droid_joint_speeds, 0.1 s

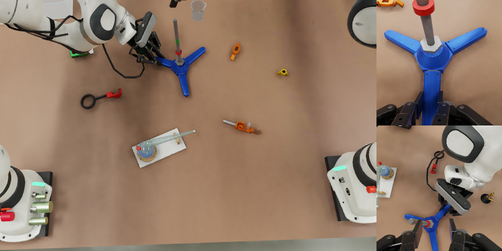R joints 23 36 24 -71 14 111 -76, 492 25 309, -25 40 -88, 90 43 -6, 45. L joints 4 53 -42 -109 -14 155 103, 468 83 17, -23 -55 -81, -93 38 1, 26. Camera -185 -6 1067, 34 0 -94, -5 -100 -2

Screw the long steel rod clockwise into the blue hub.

[0.05, -0.02, 0.04, 0.04, -0.24, -0.05, -0.52, 0.50, 0.00, 0.00, 0.00, 0.00, 0.00, 0.00, 0.00, 1.00]
